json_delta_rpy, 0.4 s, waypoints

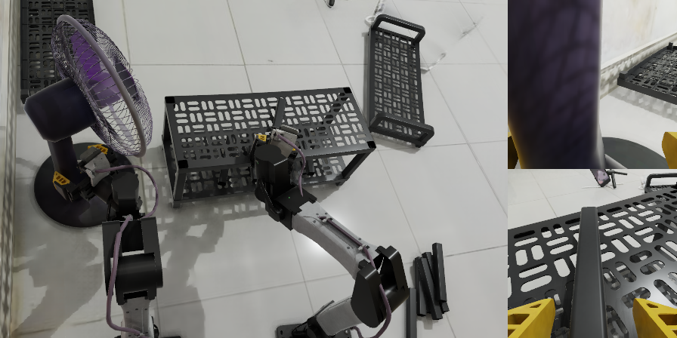R 438 -111 251, 90 -32 -29, -34 -94 -1, 52. L 433 369 156, 69 72 -4, 72 -69 1, 94. Camera -112 217 1093, 47 -26 -84, -13 -96 23

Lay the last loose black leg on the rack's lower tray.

{"right": {"position": {"x": 5.2, "y": 2.6, "z": -2.9}, "rotation": {"roll": -0.6, "pitch": 0.2, "yaw": 1.0}, "grip": 0.56}, "left": {"position": {"x": 6.8, "y": 7.2, "z": 1.8}, "rotation": {"roll": 1.1, "pitch": -0.3, "yaw": 1.6}}}
